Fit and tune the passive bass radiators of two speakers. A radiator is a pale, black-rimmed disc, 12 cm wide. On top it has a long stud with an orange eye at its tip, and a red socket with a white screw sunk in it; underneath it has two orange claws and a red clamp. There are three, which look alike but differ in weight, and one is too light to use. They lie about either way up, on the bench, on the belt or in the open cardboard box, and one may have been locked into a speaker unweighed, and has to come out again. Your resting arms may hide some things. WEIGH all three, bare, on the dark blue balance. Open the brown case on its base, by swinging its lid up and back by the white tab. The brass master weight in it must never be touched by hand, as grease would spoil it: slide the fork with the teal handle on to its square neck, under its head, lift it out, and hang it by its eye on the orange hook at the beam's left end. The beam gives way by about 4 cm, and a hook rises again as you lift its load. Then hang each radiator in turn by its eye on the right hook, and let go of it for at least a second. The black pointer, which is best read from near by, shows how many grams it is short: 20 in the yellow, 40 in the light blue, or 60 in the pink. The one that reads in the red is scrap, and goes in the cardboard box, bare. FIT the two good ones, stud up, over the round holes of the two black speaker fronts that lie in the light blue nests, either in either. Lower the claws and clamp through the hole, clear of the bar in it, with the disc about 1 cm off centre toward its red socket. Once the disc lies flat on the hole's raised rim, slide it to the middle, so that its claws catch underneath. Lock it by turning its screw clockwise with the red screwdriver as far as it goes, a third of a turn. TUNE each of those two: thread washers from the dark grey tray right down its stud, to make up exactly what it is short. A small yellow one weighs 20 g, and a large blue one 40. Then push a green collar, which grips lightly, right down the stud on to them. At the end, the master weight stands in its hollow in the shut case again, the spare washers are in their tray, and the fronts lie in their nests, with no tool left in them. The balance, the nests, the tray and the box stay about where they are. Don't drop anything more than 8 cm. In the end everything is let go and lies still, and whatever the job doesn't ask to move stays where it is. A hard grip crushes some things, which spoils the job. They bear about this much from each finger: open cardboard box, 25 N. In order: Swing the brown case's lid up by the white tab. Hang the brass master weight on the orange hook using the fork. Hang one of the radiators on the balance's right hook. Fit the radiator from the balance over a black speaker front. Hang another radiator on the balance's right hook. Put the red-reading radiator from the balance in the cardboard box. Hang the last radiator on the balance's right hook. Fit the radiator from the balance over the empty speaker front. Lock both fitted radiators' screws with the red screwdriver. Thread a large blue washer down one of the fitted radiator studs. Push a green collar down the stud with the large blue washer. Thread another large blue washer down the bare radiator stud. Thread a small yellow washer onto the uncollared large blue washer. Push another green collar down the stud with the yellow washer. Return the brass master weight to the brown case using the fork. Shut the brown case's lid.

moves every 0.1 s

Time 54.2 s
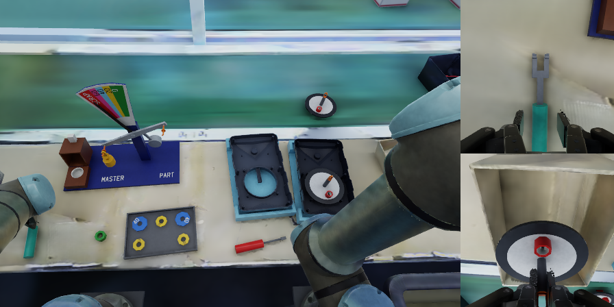C558 R653671358495583556401500490013 L367690309500600500598500522043

R500547500
R499540500
R499527500
R499520500
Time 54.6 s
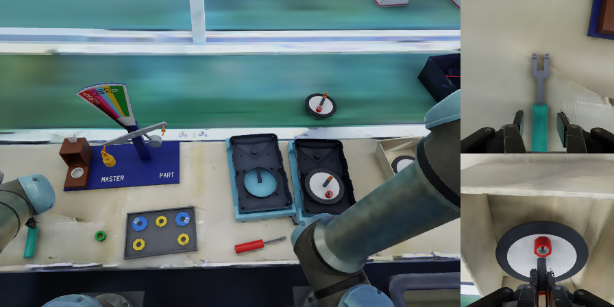C558 R653684358494583556401500490013 L367690309500600500598500522043

R500509499501500501523
R500505499501500501523
R500500499501500500523
R499501500500500500514
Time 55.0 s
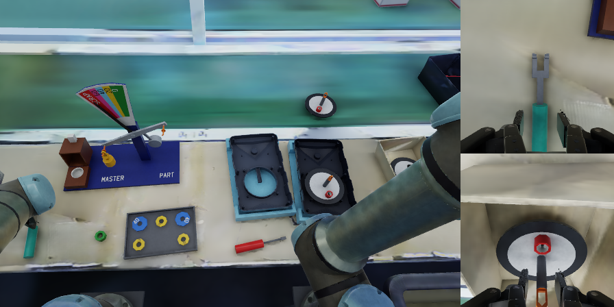C558 R653686358494582557401500490034 L367690309500600500598500522043

hold
hold
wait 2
R501486495
R501472490
